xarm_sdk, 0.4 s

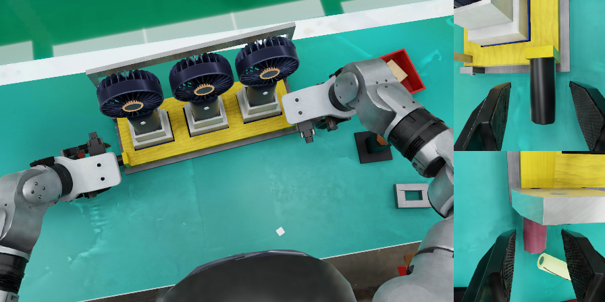R 317 -180 20, 12 18 -98, 99 7 13, 36. L 287 178 32, 34 -49 -80, -93 -7 -35, 48. Camera 98 16 731, 24 -4 -97, -17 -99 0
right.set_servo_cartesian([316.6, -179.6, 19.5, 172.1, -9.9, 95.7])
right.set_gripper_position(370)
left.set_servo_cartesian([286.6, 177.7, 32.3, -156.5, -28.6, -97.4])
left.set_gripper_position(499)

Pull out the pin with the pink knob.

right.set_servo_cartesian([320.3, -181.6, 20.7, 171.4, -9.8, 95.3])
right.set_gripper_position(366)
left.set_servo_cartesian([285.8, 177.2, 31.1, -156.7, -28.4, -97.4])
left.set_gripper_position(496)
